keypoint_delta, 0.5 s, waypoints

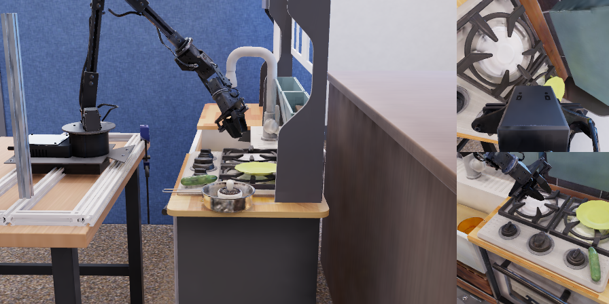R 24 266 1174, 44 76 -48, 59 -65 -48, 17. Camera 342, 0 26 97, 100 0 0

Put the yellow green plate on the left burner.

R489485375479528570505539579
